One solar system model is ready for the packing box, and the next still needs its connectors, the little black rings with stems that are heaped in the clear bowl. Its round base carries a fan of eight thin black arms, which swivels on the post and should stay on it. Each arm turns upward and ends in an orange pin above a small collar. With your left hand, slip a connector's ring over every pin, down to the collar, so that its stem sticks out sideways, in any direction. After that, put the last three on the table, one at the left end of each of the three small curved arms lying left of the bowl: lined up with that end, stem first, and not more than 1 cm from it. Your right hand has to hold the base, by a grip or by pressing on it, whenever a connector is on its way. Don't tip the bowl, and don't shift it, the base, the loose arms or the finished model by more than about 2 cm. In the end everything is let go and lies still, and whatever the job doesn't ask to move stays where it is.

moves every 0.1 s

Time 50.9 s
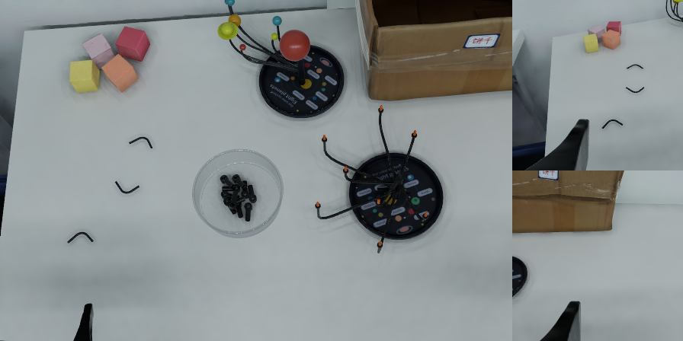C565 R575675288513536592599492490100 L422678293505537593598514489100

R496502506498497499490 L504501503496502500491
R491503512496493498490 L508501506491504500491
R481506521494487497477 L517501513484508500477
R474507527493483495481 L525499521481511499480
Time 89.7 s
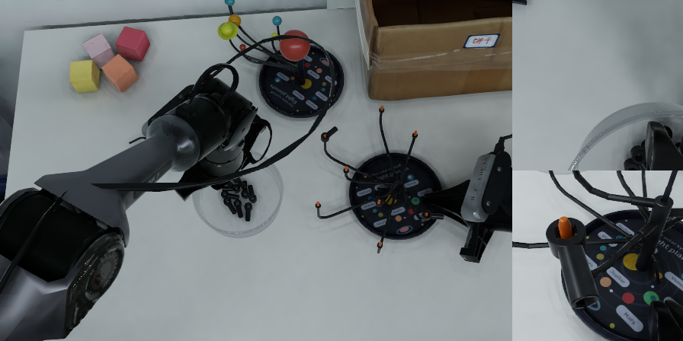C565 R534717333422552534539500592000 L465717345487598512573502569014

R503506497498500498500 L499501498
R502506497498500498500
R502506497498500498500
R502505497
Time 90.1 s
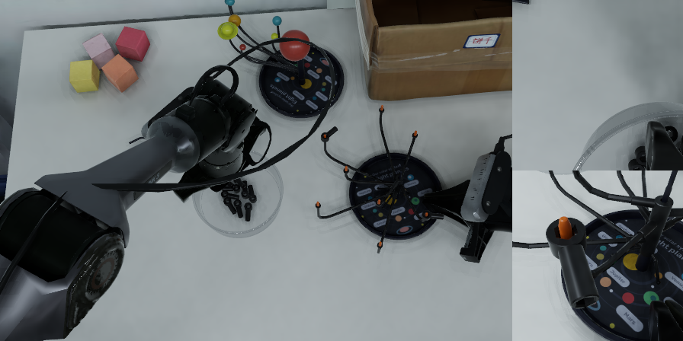C565 R534717333422552534539500592000 L465717344486598511573502568014

R503505497498500498500
R503506497498500498500 L501501501500500499500
R502506497498500498500 L502504501
R502505497498500498500 L502505501
R502505497 L501507500
R502506497498500498500 L501507499
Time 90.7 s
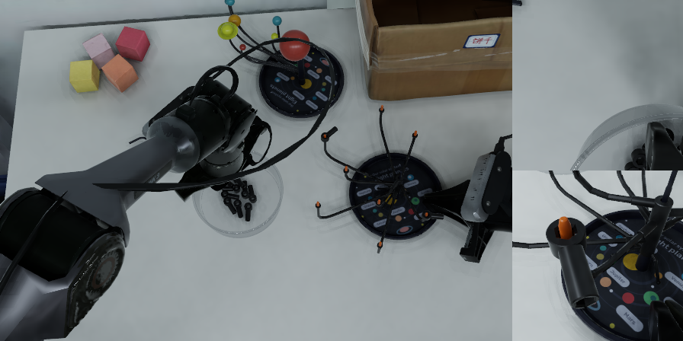C565 R534717333422552534539500592000 L466718345487598512574501568014

R502506497498500498500 L500506499
R502505497498500498500 L500504499
R503505497498500498500 L500503499
R503506497498500498500 L500503499
R502506497498500498500 L500503499
R502506497498500498500 L500503499
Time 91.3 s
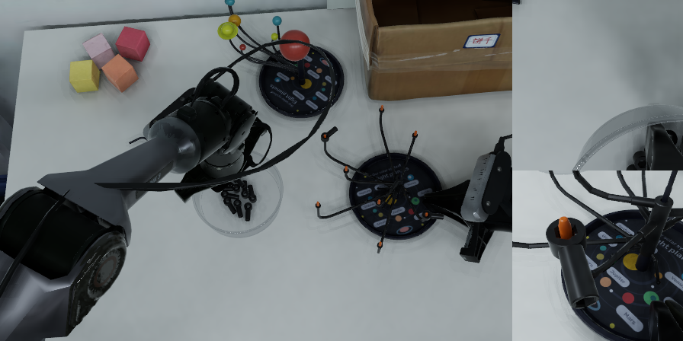C565 R534717333422552534539500592000 L465719345487598512574502567014

R502505497498500498500
R502506497498500498500
R503506497498500498500
R503505497498500498500
R502505497498500498500 L501500500499500500486
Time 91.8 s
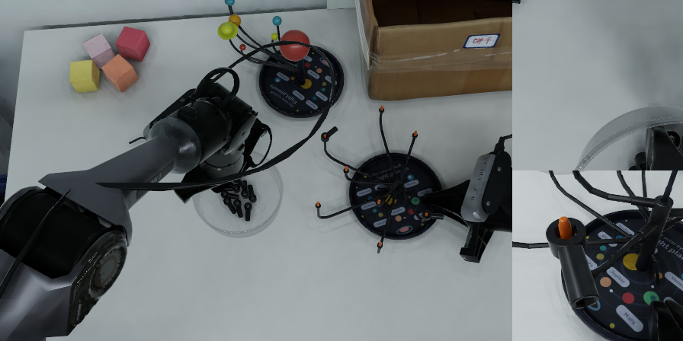C565 R534717333422552534539500592000 L465719345487598511574502567012

R502506496498500498500 L501500500500500500486
R502506497498500498500 L500499500500500500492
R502505497498500498500 L501499501500500500492
R502505497498500498500 L500500500500500500492
R502505497498500498500
R503506497498500498500
R503506497498500498500
R502505497498500498500
R502505497498500498500
R502506497498500498500
R502506497498500498500
R502506497498500498500
R503506497498500498500 L500492499
R503505497498500498500 L500485499
R502506497498500498500 L503472501502503499492
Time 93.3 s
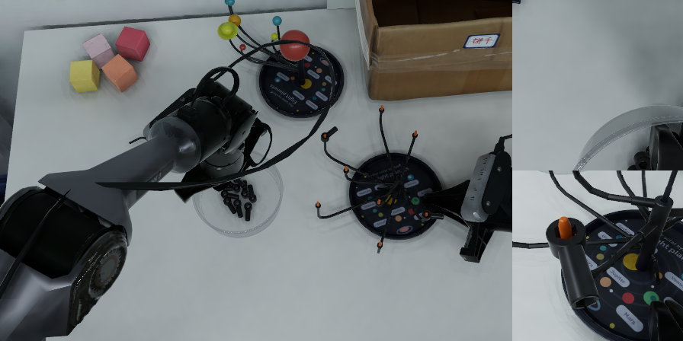C565 R534717333422552534539500592000 L465718345487598511574502567009

R502506497498500498500 L505460501504505499492
R502506497498500498500 L518450505507514499492
R502506497498500498500 L530447508509521499492
R502506497498500498500 L548451510509530501492
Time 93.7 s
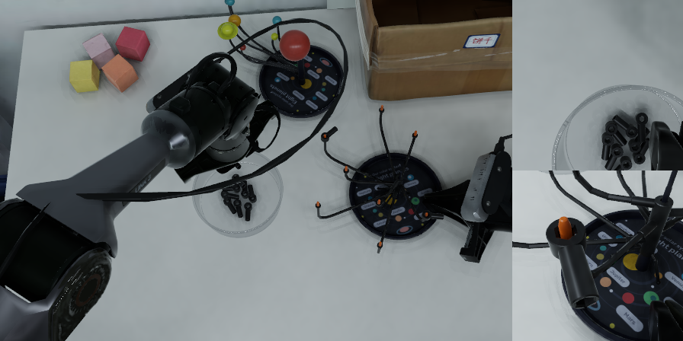C565 R534717333422552534539500592000 L472704347492598520583496556009

R503505497498500498500 L557457512510535503492
R503506497498500498500 L563465513510537505492
R502506497498500498500 L564474513510538507492
R502506497498500498500 L565484513509537509492
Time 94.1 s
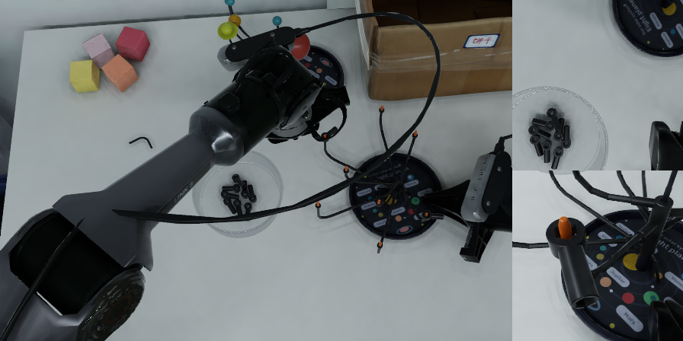C565 R534717333422552534539500592000 L494693352501595533598493517009

R502506497498500498500 L565488513510536509492
R502506497498500498500 L560492512511531507492
R503506497498500498500 L555494511511526506492
R503506497498500498500 L546497510510519503492
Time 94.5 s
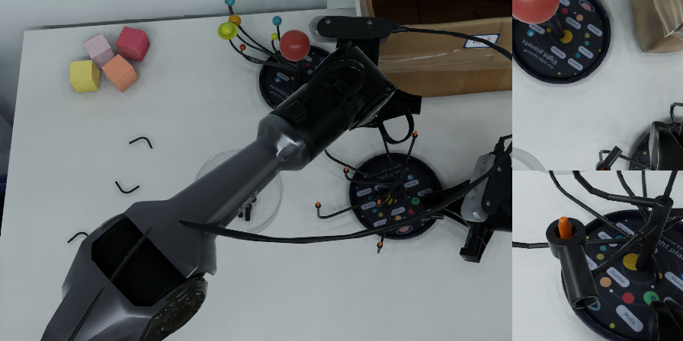C565 R534717333422552534539500592000 L514692356509591541598498482009

R502506497 L538499509508514502492
R502506497 L525501506506509502492
R502506497498500498500 L516502504504506502492
R502506497498500498500 L507501501502503502492
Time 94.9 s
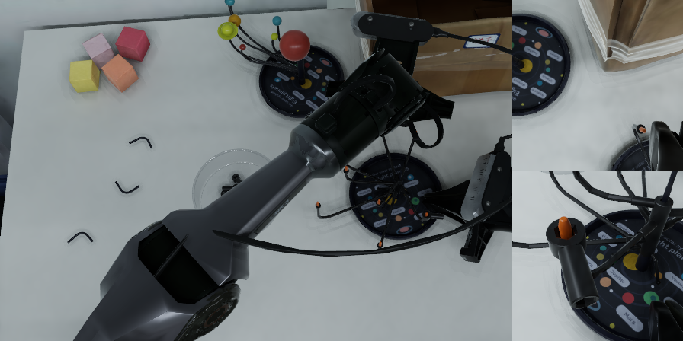C565 R534717333422552534539500592000 L523694358513589544596500472009

R502506497498500498500 L503498500
R502506497498500498500 L501496500
R503506497498500498500 L501496500
R503506497498500498500 L501497499
